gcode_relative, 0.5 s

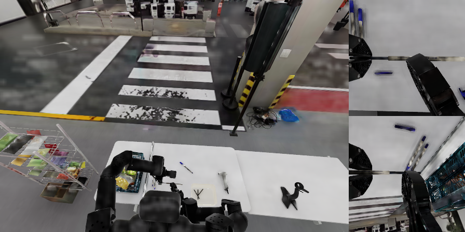R 378 -23 108, 78 45 -44, 50 -2 87, 8. L 395 72 112, 0 0 -100, -100 4 0, 4. Camera -56 -59 1377, 70 3 -72, 5 -100 1

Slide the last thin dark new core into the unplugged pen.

T1 G91 G1 X0.3 Y0.0 Z-0.2 A0.0 B0.0 C0.0 S0.0
T2 G91 G1 X-0.9 Y-16.9 Z0.1 A0.0 B0.0 C0.0 S0.0
